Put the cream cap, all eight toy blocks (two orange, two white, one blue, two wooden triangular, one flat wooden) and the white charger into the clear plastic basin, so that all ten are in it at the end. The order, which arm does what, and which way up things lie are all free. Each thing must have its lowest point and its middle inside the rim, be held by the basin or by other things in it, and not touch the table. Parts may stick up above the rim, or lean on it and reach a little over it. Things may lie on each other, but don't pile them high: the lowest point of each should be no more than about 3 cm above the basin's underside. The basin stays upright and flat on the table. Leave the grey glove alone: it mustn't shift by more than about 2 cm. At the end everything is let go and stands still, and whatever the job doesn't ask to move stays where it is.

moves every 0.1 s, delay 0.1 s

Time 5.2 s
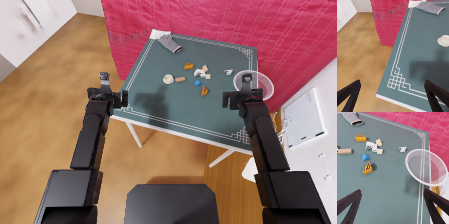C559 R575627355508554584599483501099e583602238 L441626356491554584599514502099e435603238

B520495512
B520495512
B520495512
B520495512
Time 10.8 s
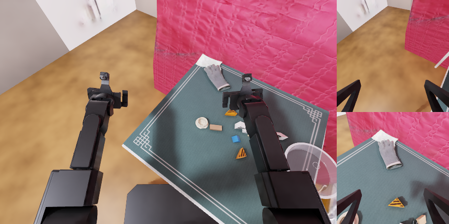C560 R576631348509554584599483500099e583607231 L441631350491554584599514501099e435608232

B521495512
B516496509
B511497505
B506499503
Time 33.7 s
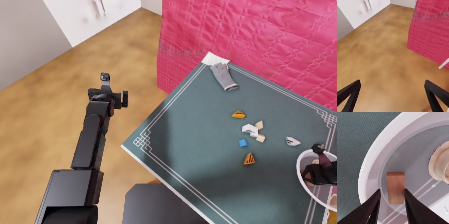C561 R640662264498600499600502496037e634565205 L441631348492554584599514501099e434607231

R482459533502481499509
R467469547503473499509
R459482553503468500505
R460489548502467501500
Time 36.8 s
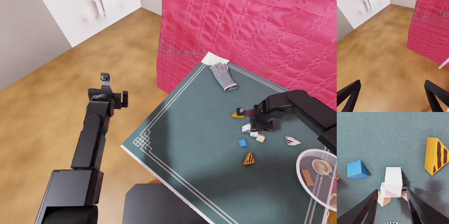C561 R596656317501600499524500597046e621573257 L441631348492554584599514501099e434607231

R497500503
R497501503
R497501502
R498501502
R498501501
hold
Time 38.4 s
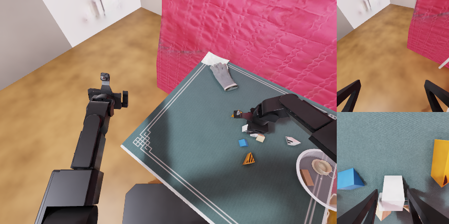C561 R596663317500600499526501596046e618575259 L441631348492554584599514501099e434607231

R501502500
R500501500500500500470
R500501500500500500470
R500501500500500500483
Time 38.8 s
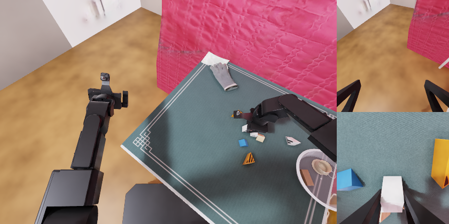C561 R596664317500600499527501596030e618575260 L441631348492554584599514501099e434607231

R500501500500500500489
R500501500500500500489
R500501500500500500489
R500492500
R500482500
R504466497502504501490
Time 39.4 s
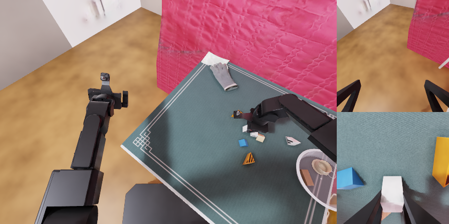C561 R595663317501600498527502596027e618574259 L441631348492554584599514501099e434607231

R513453493503509501490
R535461471502518499490
R544473456502526499490
R547487445500529499490
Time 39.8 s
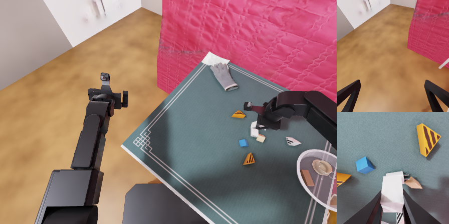C561 R601648312499600500547501588027e626571247 L441631348492554584599514501099e434607231

R543492448500530499490
R538493456501530500490
R537493458501530500490
R538494458500531499490
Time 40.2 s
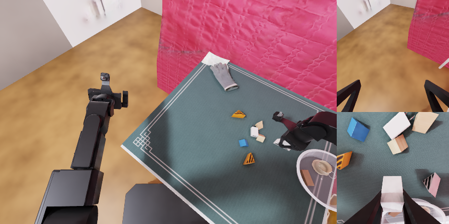C561 R618647292499600499583502556027e635565224 L441631348492554584599514501099e434607231

R538494458500531499490
R539494457501531499490
R541495455501531498490
R543497454500528499490e497489459
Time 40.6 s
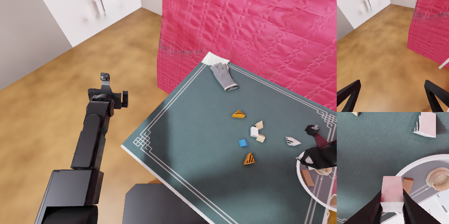C561 R633647273499600499600501510027e637559207 L441631348492554584599514501099e434607231

R542499455501525500490e494492462
R535512464501520500490
R526523468498513499490
R513524485499507500490
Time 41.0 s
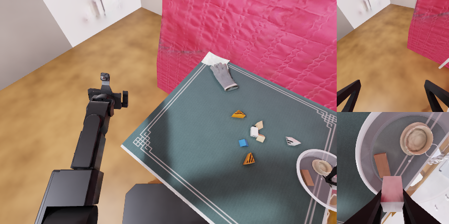C561 R648649258500600500598500479027e636556195 L441631348492554584599514501099e434607231

R505521495
R502511501
R501504499
hold
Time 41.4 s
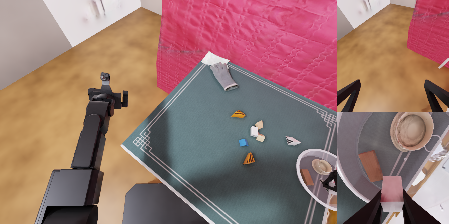C561 R649655256499600500597501475027e634560195 L441631348492554584599514501099e434607231

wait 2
R504506499
R507511497
R507515497
R503517498
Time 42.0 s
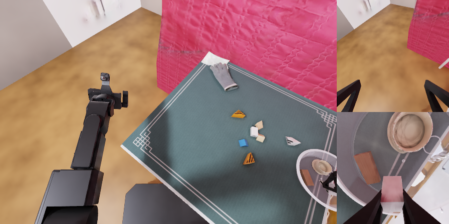C561 R651658255499600500597501476027e634561196 L441631348492554584599514501099e434607231

R500514499
R499511499
R501505500500500499514
R500502501500500500514
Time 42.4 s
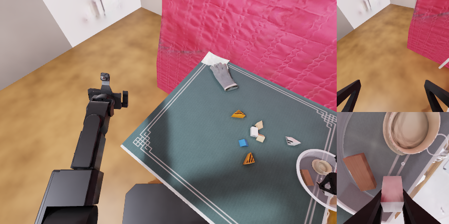C561 R651662255500600500597500475028e633563198 L441631348492554584599514501099e434607231

R499501501501500500511
hold
hold
hold
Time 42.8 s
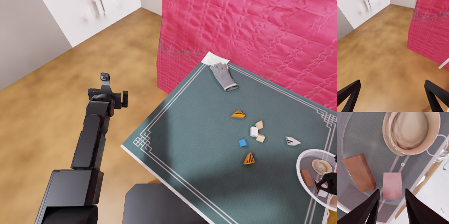C561 R651663255500600500597500475040e633564198 L441631348492554584599514501099e434607231

hold
R500492500
R500484500
R493474511
R488467522
R477469545503498500505
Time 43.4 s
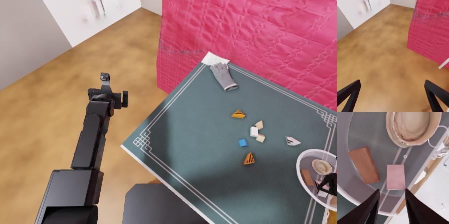C561 R648658254499600497596500473040e633563197 L441631348492554584599514501099e434607231

R468477555503498499505
R459487565504498500500
R452494562503498502500
R451500556502499502500
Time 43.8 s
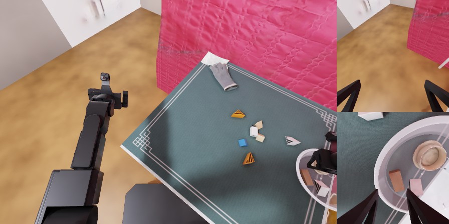C561 R638650274501600498596498472044e632567205 L441631348492554584599514501099e434607231

R454500554
R455499556
R456500556
R460503551501500501500e484515549
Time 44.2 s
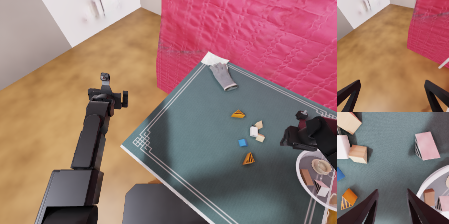C561 R620650296500600500596499473044e625579221 L441631348492554584599514501099e434607231

R465506544e485510548
R475508535
R478511530
R486515517
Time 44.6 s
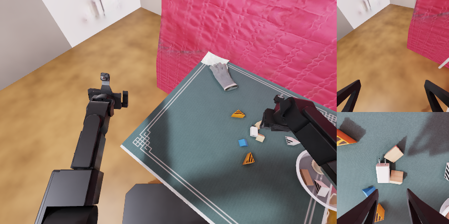C561 R606651314500600501596501473044e619584238 L441631348492554584599514501099e434607231

R493515509498502500500
R501510502e501497510
R501504501e504495506
R504500501
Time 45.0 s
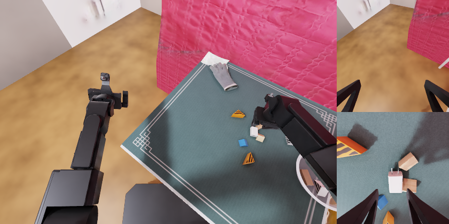C561 R601656317498600499596502472044e615586244 L441631348492554584599514501099e434607231

R510498501
R509498501
R509498501
R507499501
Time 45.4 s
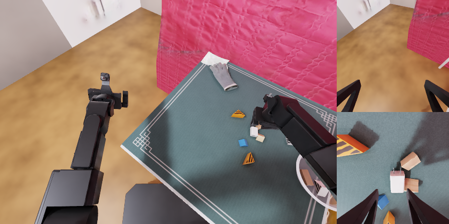C561 R601656317498600499596501472044e615585244 L441631348492554584599514501099e434607231

R503500501
hold
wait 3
R502506500
R504511500501499500500
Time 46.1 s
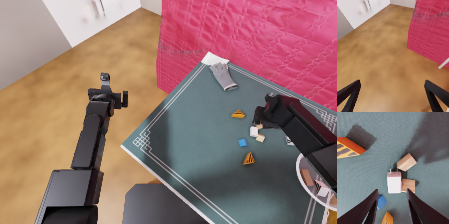C561 R602655317499600500596500472044e616585245 L441631348492554584599514501099e434607231

R502514499
R499515497
R496511498
R494506498e500500503
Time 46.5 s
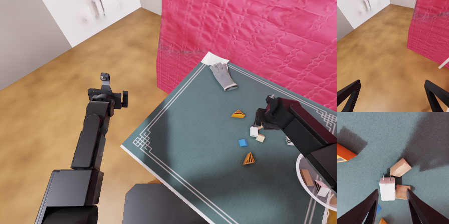C561 R606659317501600500596499472044e616585245 L441631348492554584599514501099e434607231

R491503500e500500503
R494501501
R497500502
R497500502
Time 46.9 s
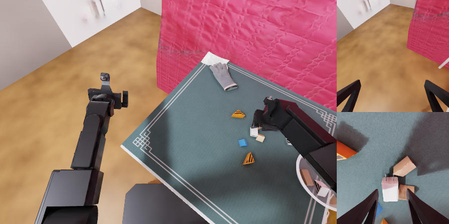C561 R604660317500600500596500472044e615584246 L441631348492554584599514501099e434607231

R497500502
R498500501
R498500501
R498501501
R498501501
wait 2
R498505501
R497511501
R497515500
R496518497
R497516495
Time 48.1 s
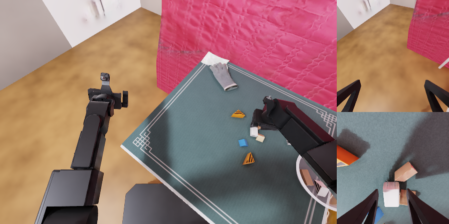C561 R604662318500600502596500472044e614585246 L441631348492554584599514501099e434607231

R499513496
R499509497
R498507497
R497506497499499501469
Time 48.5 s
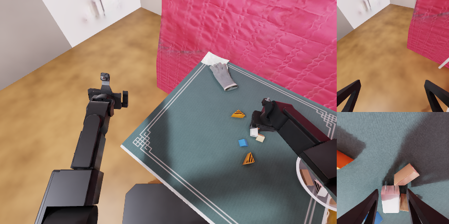C561 R604665318500600501596500472044e613586247 L441631348492554584599514501099e434607231

R497506497498499501469
R498506496498500500483
R498505497499500500490
R498505496499500500490
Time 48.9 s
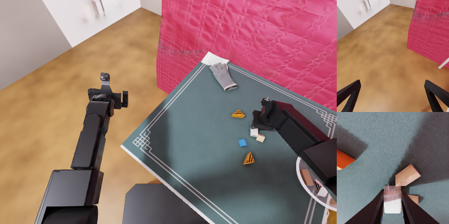C561 R604665318500600501596501473025e613585247 L441631348492554584599514501099e434607231

R498505497499500500490
R498495498
R498485497
R504468495
R512455492
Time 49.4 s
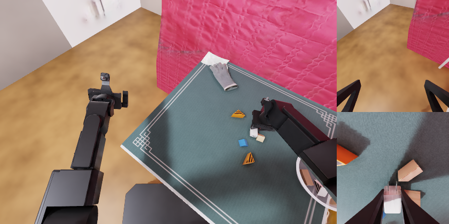C561 R602662317499600498596501472025e615585246 L441631348492554584599514501099e434607231

R539459477503501499490
R553468466503503499490e543466460
R562482454501504498490e540463457
R563488454500503496490
